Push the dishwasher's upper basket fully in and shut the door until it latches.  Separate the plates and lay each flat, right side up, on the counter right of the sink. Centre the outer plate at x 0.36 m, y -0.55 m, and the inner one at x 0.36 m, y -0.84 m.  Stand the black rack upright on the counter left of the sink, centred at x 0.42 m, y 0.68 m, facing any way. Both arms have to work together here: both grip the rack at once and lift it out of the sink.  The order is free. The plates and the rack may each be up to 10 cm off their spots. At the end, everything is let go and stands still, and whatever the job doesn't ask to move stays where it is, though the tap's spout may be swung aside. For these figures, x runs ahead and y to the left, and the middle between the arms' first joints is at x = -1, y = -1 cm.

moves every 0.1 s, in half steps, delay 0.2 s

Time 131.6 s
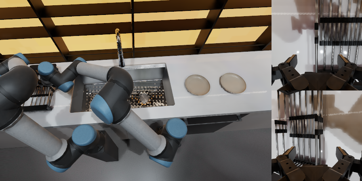C560 R345721380457590511590542507085 L290722378500600500600500509085

R504496501 L500492500
hold
hold
hold
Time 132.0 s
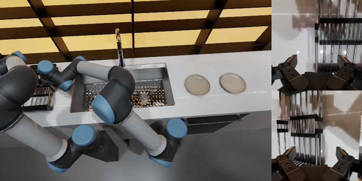C560 R346719380457590511590542507085 L290719378500600500600500509085

hold
hold
hold
hold
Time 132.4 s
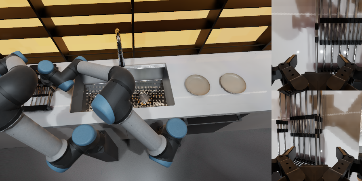C560 R346719380457590511590542507085 L290719378500600500600500509085

hold
hold
hold
hold
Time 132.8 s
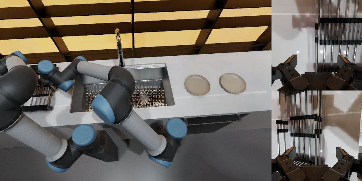C560 R346719380457590511590542507085 L290719378500600500600500509085

hold
hold
hold
hold
